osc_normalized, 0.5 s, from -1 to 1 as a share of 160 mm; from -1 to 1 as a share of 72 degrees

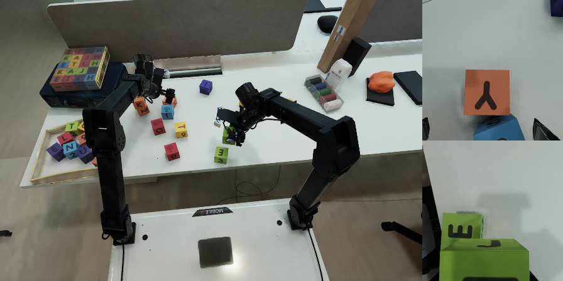R 300 -88 124, 10 48 -87, 97 -23 -2, 43. L 553 175 101, 53 -24 -81, -41 -91 0, 77. Camera -193 4 843, 55 -3 -83, -8 -100 -2

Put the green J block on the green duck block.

[-0.164, 0.181, -0.314, 0.000, -0.003, -0.016, 1.00, 0.202, -0.099, -0.321, 0.000, 0.003, -0.003, -0.76]
